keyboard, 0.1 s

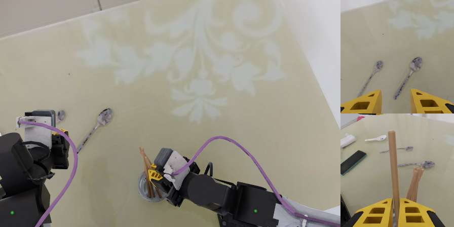R -37 844 98, -82 43 39, 49 15 86, 4. L -266 826 181, 3 68 74, 100 -1 -4, 24. Camera 1060, 0 96 26, 100 0 0

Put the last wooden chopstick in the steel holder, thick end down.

R> f6 x4
